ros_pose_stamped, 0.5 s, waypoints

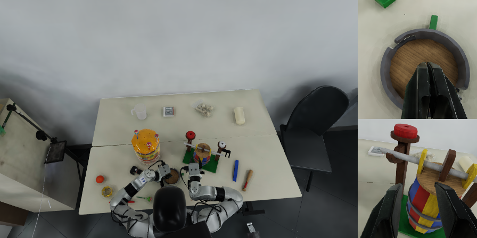R 302 -120 189, 99 -10 -13, -8 -98 16, 32. L 275 14 28, 21 -72 -66, -95 -30 3, 0. Camera -106 -13 1159, 57 -3 -82, -5 -100 0
right_pose: {position: {x: 0.3024, y: -0.1199, z: 0.1892}, orientation: {x: 0.751, y: 0.023, z: 0.654, w: 0.088}}
right_gripper: {position: 0.0321}
left_pose: {position: {x: 0.2755, y: 0.0145, z: 0.0279}, orientation: {x: 0.736, y: -0.536, z: 0.325, w: 0.254}}
left_gripper: {position: 0.0000}

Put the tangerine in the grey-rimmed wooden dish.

right_pose: {position: {x: 0.3147, y: -0.1440, z: 0.2009}, orientation: {x: 0.741, y: -0.080, z: 0.655, w: 0.121}}
right_gripper: {position: 0.0327}
left_pose: {position: {x: 0.2757, y: 0.0112, z: 0.0246}, orientation: {x: 0.731, y: -0.540, z: 0.329, w: 0.255}}
